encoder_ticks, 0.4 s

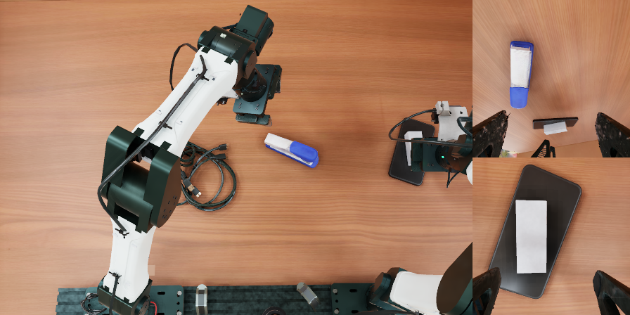R joints -25 87 51 -33 -3 -24, 294 -380 73, 34 -9 -94, -4 -100 8, 75. L joints -29 126 112 -64 22 -104, 389 -36 126, -1 -43 -90, 96 -27 12, 69. Camera 20 24 888, 32 2 -95, -1 -100 -2
1762,3042,2624,1667,2010,1780,75,1716,3477,3327,1320,2303,864,69

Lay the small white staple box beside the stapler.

1764,3035,2629,1672,1949,1809,75,1716,3477,3326,1320,2303,864,70
